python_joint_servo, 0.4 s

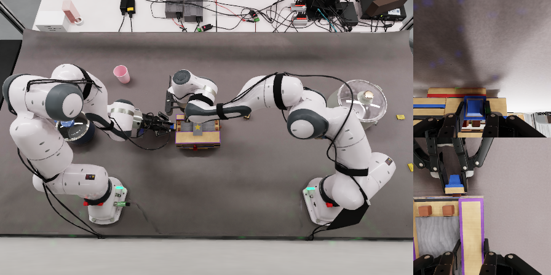R joints 38 55 34 -70 -30 115 -15, 366 131 96, -1 0 -100, 100 0 -1, 32. L joints -1 21 -18 -150 -102 130 -11, 332 219 38, 1 -86 -51, 100 2 -2, 31. Camera -154 26 1214, 34 1 -94, 1 -100 -1
right.servo_j([0.670, 0.954, 0.591, -1.221, -0.528, 2.011, -0.264])
right.gripper.move(0.032)
left.servo_j([-0.022, 0.360, -0.317, -2.615, -1.783, 2.272, -0.200])
left.gripper.move(0.031)

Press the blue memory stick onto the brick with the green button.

right.servo_j([0.676, 0.977, 0.584, -1.204, -0.534, 2.022, -0.266])
right.gripper.move(0.000)
left.servo_j([-0.024, 0.379, -0.324, -2.598, -1.789, 2.264, -0.185])
left.gripper.move(0.000)
